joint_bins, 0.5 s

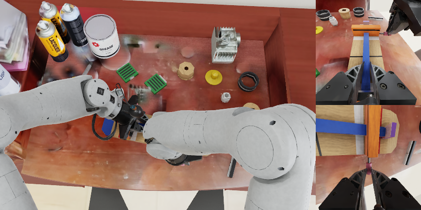R joints -140 90 125 -113 -151 7 -48, 291 -80 40, -5 -25 -97, -14 -96 25, 13. L joints 158 60 -120 -92 -76 -12 -38, 397 32 44, -10 -65 -75, -99 15 0, 18. Camera 103 -12 972, 38 2 -93, 6 -100 0

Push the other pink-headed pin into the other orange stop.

127 127 126 133 126 133 127 0 128 128 128 128 128 128 128 0
